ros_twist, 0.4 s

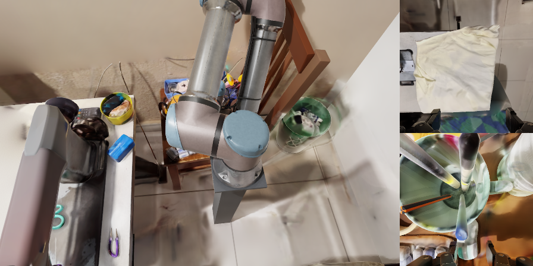R 57 -556 -261, 8 5 -100, -98 -19 -9, 43. L 376 337 413, 46 1 -89, 2 100 3, 87. Camera 142 14 765, -4 -49 -87, -99 10 -1

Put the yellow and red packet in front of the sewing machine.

right_twist: {linear: {x: -0.032, y: 0.015, z: 0.020}, angular: {x: 0.13, y: 0.25, z: 0.64}}
right_gripper: {position: 0.068}
left_twist: {linear: {x: 0.000, y: 0.000, z: 0.000}, angular: {x: 0.00, y: 0.00, z: 0.00}}
left_gripper: {position: 0.087}
